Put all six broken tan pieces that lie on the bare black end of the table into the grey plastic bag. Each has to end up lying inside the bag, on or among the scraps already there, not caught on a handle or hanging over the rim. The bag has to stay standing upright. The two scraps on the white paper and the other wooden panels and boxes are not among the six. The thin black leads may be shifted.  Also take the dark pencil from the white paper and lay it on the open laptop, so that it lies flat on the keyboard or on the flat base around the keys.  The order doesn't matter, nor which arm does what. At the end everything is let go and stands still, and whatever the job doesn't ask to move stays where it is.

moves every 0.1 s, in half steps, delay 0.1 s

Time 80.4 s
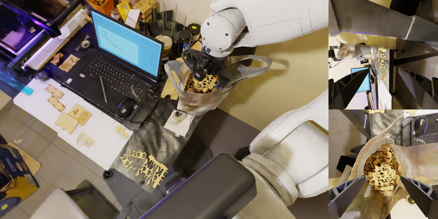C571 R538645329501600499422501563088e588531295 L470697220549543576477590464088e421593156

R487398477503488501500
R477410453503480503500
R475448437501476502471
R473480438503476501471
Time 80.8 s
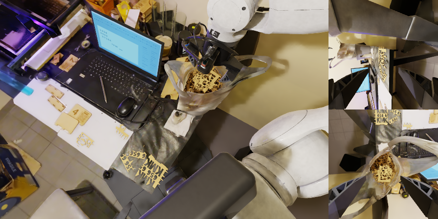C571 R535626322500600500417500556082e593527282 L470697220549543576477590464088e421593156

R475492432500476500483
R485494458500484500500
R483504462500484500500
R472512447500480500500
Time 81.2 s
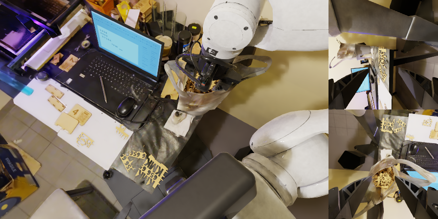C571 R531624311500600500410500544059e594526278 L470697220549543576477590464088e421593156

R468516435500476500500
R480510461501484497500
R476518467501486497500e467486504
R464530458500482500500
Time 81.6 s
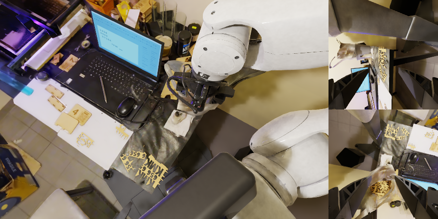C571 R525626301500600500405500531059e591524279 L470697220549543576477590464088e421593156

R463536450499478498500
R477522468499486498500
R475526476499488498500
R460538471500486500500
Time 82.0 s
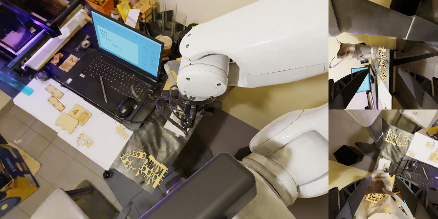C571 R518632294500600500402500520059e581522281 L470697220549543576477590464088e421593156

R457544463500482500500
R473528476500488500500
R473530481499490498500
R459540478500486500500
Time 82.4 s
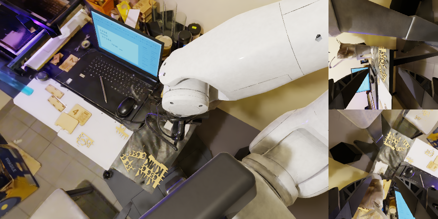C571 R511639288500600500401500511059e569521285 L470697220549543576477590464088e421593156

R456548470499484498500
R473530481499490498500
R471530481499490498500
R458540476500486500500
